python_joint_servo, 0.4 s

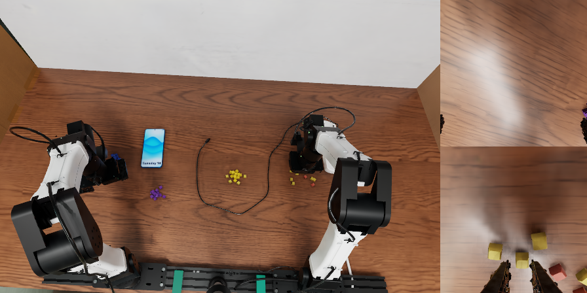R joints -2 114 73 -49 -1 -3, 353 -258 20, 0 0 -100, 2 -100 0, 13. L joints 23 93 62 -60 1 0, 250 355 87, -1 -1 -100, 39 -92 0, 94. Camera -13 16 884, 46 0 -89, 5 -100 2
right.servo_j([-0.028, 1.985, 1.275, -0.850, -0.018, -0.052])
right.gripper.move(0.013)
left.servo_j([0.398, 1.621, 1.077, -1.041, 0.018, 0.004])
left.gripper.move(0.094)

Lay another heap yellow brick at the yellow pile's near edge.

right.servo_j([-0.026, 2.005, 1.277, -0.855, -0.009, -0.068])
right.gripper.move(0.012)
left.gripper.move(0.095)
